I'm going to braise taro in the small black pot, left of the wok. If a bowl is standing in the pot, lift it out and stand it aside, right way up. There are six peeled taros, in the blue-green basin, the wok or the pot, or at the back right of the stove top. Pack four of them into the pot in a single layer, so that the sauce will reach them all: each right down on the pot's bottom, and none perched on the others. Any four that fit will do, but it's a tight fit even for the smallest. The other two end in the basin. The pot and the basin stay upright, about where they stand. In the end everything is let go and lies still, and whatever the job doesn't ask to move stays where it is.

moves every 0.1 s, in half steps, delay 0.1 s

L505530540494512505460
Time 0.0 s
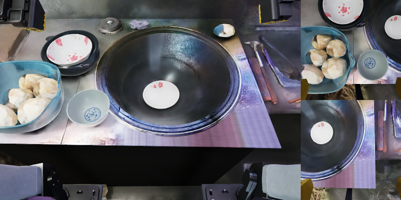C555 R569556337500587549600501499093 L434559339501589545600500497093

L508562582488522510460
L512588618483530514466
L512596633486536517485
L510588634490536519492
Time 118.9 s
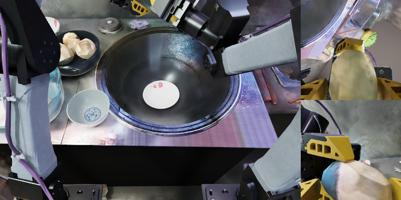C555 R507566377427484567544564563075 L505566376586552502541430559050

L500500497497500500460
L499500498499500498460
hold
hold
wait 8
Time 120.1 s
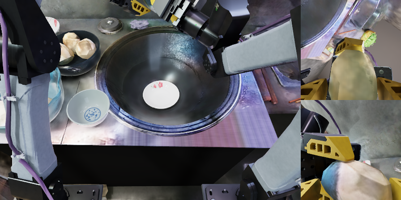C555 R507566377427484567544564563075 L505566376586552502541430559050

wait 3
L500496497
L500496497
L500496497
L500496497
R500496497 L500496497
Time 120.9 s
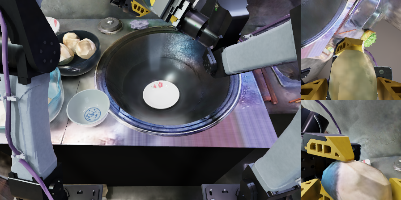C555 R507566377427485567544565563075 L505566376586551502540430559050

R500496497 L500496497
R500496497 L500494497
R500496497 L500494497
R502496499 L500496497
R502496499 L500496497
R500496497 L500494497
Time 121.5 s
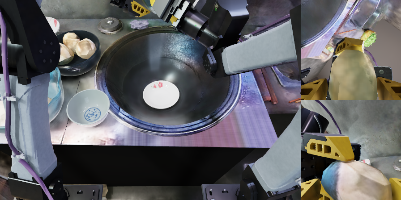C555 R507566377427485567544565563075 L505567376586551502540430559050

R502496499 L502496499
R502496499501502502516 L502496499
R502496499501502502516 L502496499
R502496499501500502515 L502496499
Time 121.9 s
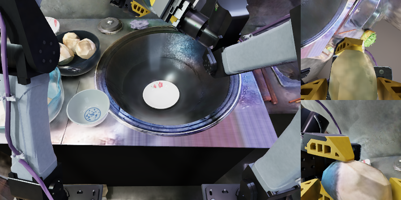C555 R507566377427484566544564563082 L505567376586551502540430560050

R500506500 L501494502
R501514502492500499500 L501494502
R501514502492500499500 L500494503
R518518485490504498500 L500494503
R537522469490508498500 L500494503
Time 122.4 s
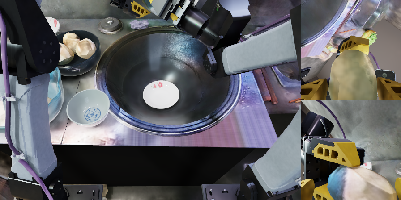C555 R507564376427482566543562565090 L505567376586551501540431560050

R551522455490512498500 L500494503
R563508453494514499500 L500494503
R565506456497516500500 L462508508520502515490
R562508456494516499500 L424520511537502529490
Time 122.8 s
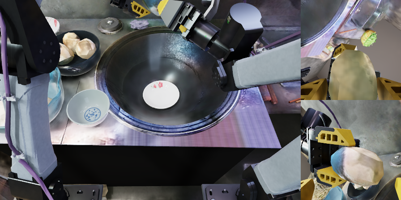C555 R514568369430485570547565561090 L505567376586552501541431560050

R562510456494516499500 L391530515549504543490
R561510455494516499500 L363538517553504552490
R544510471494512499500 L353550518550508560490
R522514489494508499500 L355564516544510565490
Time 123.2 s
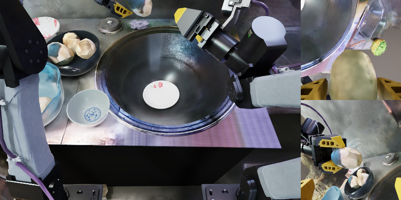C555 R523568361436485575551564557090 L491568378576563513553427543050

R508514501493504501500 L355570516539516569490
R507516505492502499500 L351572515534518573490
R505516503492502499500 L345568514529520575490
R505514503492502499500 L341566512523522577490
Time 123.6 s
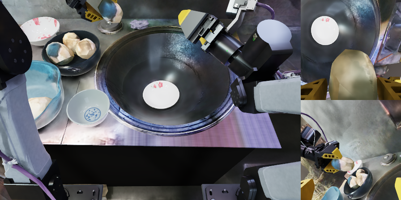C555 R524568360437485576552564556090 L472575380556579524576439525050

R505512503494502499500 L337564511514524579490
R505508503 L335564507508526582490
R504504502 L347562507500526575490
L360560510494524568490
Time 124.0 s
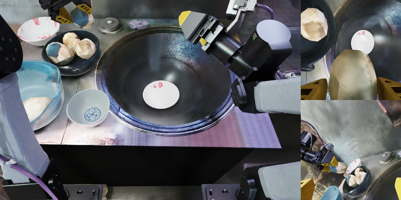C555 R525569360437487577552566554090 L451580382530591529594466510050

L385556512489520553490
L405558511486516543490
L431554505486510530490
L452546501487506521490
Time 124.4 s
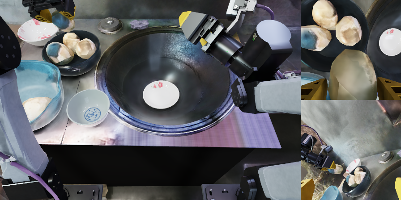C555 R525570360437487577552566554090 L437583383512595527599488500050

L464538501489502515490
L468536503489498512490
L470536504491498510490
L471536506491496510490
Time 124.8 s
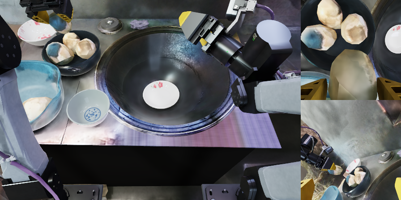C555 R525570360437487577552566554090 L436584383509596526600491497050

L474534503491496508490
L481524503494498505490
L490508500
hold
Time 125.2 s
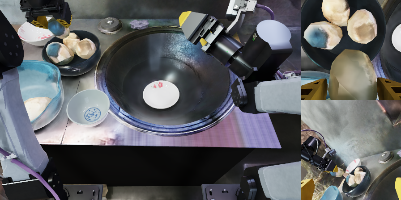C555 R525570360437487577552566554090 L432589383505597522600495499050

L503496500
L503496500
L503496500
L503496500
L503496500
L503496500
L503496500
L501496502
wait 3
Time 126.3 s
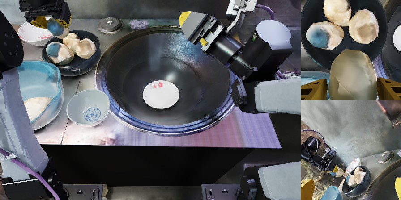C555 R525570360437487577552566554090 L432589383505597522600495499050

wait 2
L497530497492498499490
L496560495483494498490
L496564495482494497490
L495592494473494496490
L494608489469492494490
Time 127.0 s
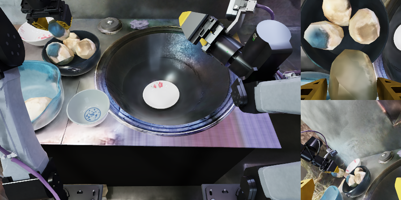C555 R525570360437487577552566554090 L432592384505598520600495499050

L493594488473492496490
L493596485472490495490
L493590485473490496490
L493582488476490496490
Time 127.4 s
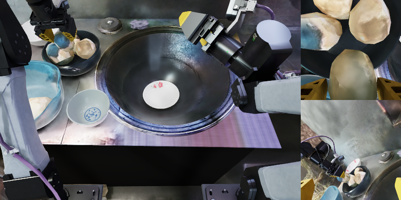C555 R525570360437487577552566554090 L432603384507599509600493500050

L501578489477492498490
L506566492482494497490
L511554494486496499490
L511550494486498499490
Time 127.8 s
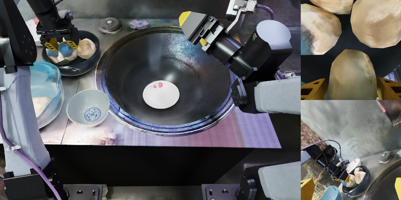C555 R525570360437487577552566554090 L432611383508600502600492502050

L509548495489498499490
L507546496489496499490
L507542496489496499490
L507536496490496498490
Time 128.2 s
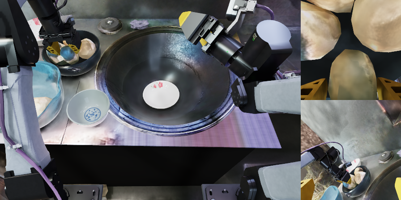C555 R525570360437487577552566554090 L432615383508600498600492503050

L505532496492496499490
L502528496492496499490
L503528497493496501490
L506532498492496499490
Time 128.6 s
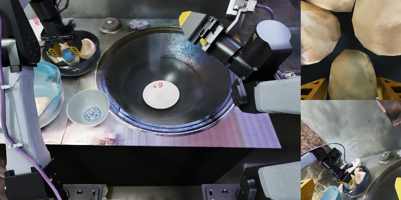C555 R525570360437487577552566554090 L432617383508600497600492503050

L505530496492496499490
L505526496493496498490
L505522496494496499490
L505518496494496499490
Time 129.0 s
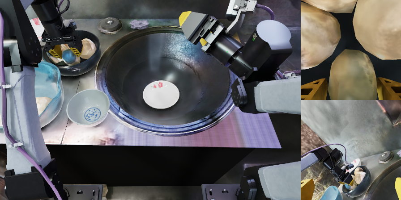C555 R525570360437487577552566554090 L432619383508600496600492503050

L503518495494496499490
L505518496494496499490
L503518495494498499490
L503516495
L505510496
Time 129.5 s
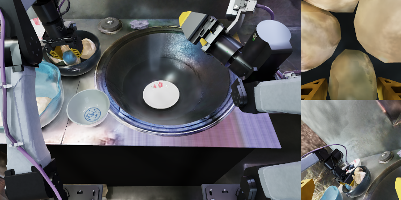C555 R525570360437487577552566554090 L432620383509599494600492504050

L503504497
L503502497
L503502497
L502502496
L500502497
L500502497
L500502497
L500502497
L500502497
L500502497
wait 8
L500500497500500500514
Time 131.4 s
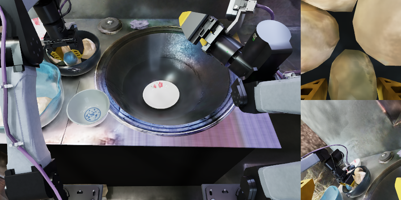C555 R525570360437487577552566554090 L432621383509599494600492505050

L500500497500500500511
L500500500500500500510
L498496504
L499494506
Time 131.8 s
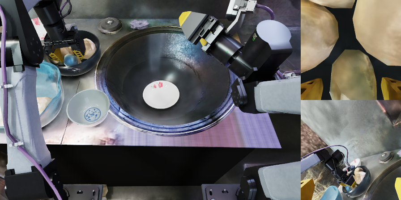C555 R525570360437487577552566554090 L432622382509599493600492505061

L499494506
L498470507508500501500
L498444507514500501500
L496420508520500502500
L492396509527500501500
L483366514539508494500
L474350516545516486500
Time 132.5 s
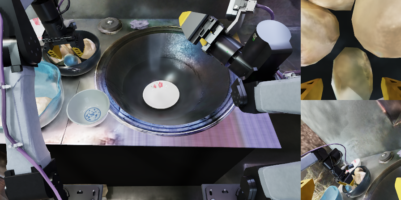C555 R525570360437487577552566554090 L432617383508600497600492504061

L466350518553526477500
L457354520557532468500
L464364519558534470532
L477370522558536473532
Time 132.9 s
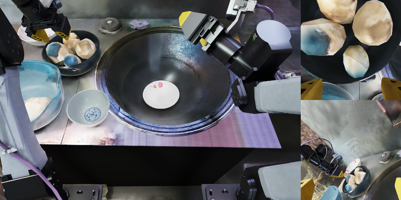C555 R525570360437487577552566554090 L426600385518597516598483493068

L494388515550532479517
L502398514544528484500
L506418508532520489500
L504428505528514493500
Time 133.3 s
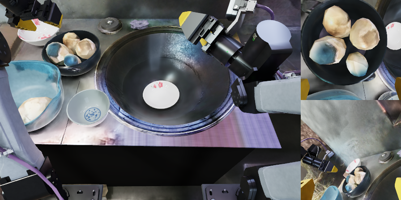C555 R525570360437487577552566554090 L423591388530591529595476478092

L504442499520508493500
L502450496516506494500
L500452497515504496500
L499452496515502496500
